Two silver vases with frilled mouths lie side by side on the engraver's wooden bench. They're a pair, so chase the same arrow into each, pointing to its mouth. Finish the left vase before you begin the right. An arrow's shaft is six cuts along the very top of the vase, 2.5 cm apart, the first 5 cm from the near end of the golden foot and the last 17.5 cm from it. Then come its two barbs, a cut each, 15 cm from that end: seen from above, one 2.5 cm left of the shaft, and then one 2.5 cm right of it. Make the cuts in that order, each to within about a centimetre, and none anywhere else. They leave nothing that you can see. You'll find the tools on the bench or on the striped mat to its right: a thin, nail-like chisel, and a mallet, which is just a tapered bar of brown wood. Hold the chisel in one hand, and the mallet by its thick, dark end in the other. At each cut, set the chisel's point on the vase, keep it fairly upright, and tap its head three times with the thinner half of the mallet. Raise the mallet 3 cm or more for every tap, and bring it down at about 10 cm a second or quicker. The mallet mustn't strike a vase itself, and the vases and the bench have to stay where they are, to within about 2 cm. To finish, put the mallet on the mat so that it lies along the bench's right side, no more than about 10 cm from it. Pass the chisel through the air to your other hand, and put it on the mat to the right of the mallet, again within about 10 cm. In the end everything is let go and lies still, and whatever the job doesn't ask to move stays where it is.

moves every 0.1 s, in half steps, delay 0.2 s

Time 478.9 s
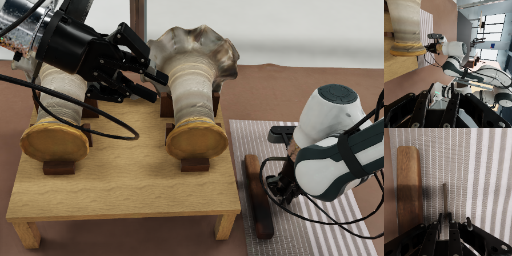C547 R581699376500600500599500510023e619546308 L502599359590542493542409504037e385535266

R502500495
R501500497
hold
hold
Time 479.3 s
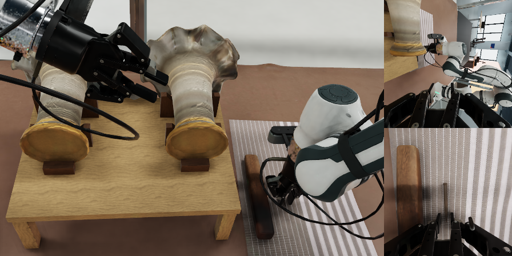C547 R581699375500600500599500510023e619546308 L502599359590542493542409504037e385535266

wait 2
R500488500
R500476500
R499446498
R501420497
R502402495
R501392493
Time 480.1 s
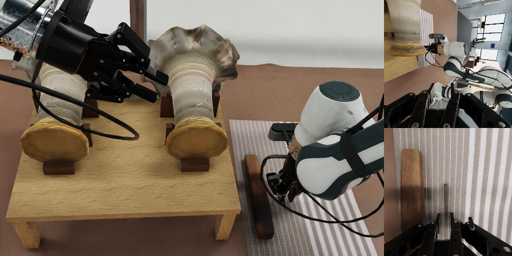C547 R581694376500600501599500511023e620543304 L502599359590542493542409504037e385535266

R499390489
R498392488495498503500
R495412487496496505500
R494428489496496505500
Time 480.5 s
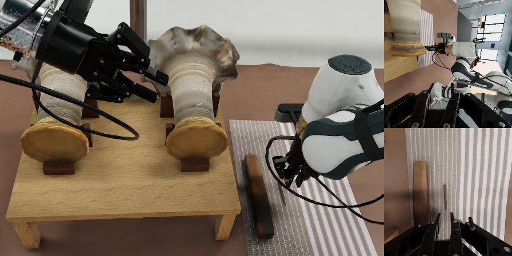C547 R581678376502600502600497509023e621537294 L502599359590542493542409504037e385535266

R493458490495496507500
R491482491495496507500
R489498492493496508500
R489504492493496508500
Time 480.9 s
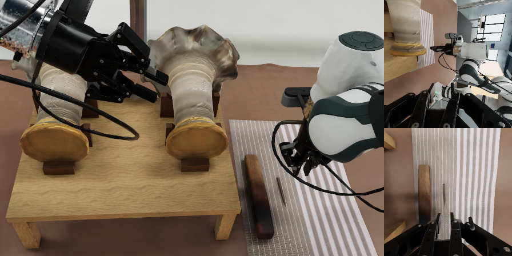C547 R582668376503600503600496509023e622534286 L502599359590542493542409504037e385535266

R487502493493496508500
R486500496493498508500
R487500498494498506500
R491500500
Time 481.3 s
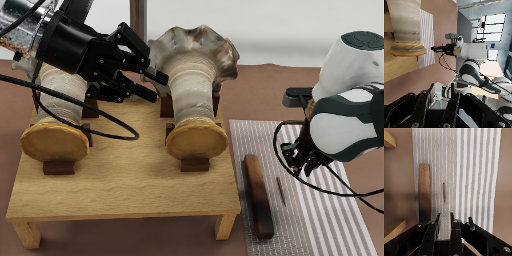C547 R582669375502600501600498510023e622534286 L502599359590542493542409504037e385535266

R493498504
R494498506
R495498507
R497500506
